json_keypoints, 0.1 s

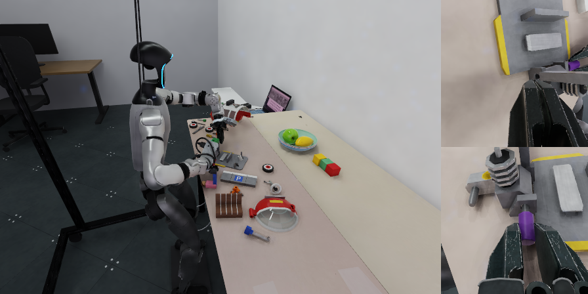R 217 -51 19, 42 80 -44, 83 -53 -17, 11. L 282 43 51, -5 -70 -71, -58 -56 59, 0. Camera 69 -845 587, 20 83 -53, 97 -23 0
{"right": {"points": [166.1, -146.8, 71.6, 203.7, -43.0, 22.0, 229.7, -59.7, 16.7]}, "left": {"points": [288.4, 127.3, 136.2, 276.3, 37.8, 56.6, 287.9, 48.9, 44.8]}}

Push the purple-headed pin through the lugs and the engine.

{"right": {"points": [166.2, -146.8, 71.6, 208.2, -45.9, 21.1, 224.8, -56.5, 17.7]}, "left": {"points": [292.6, 122.5, 134.2, 278.2, 32.8, 55.1, 289.3, 44.1, 42.9]}}
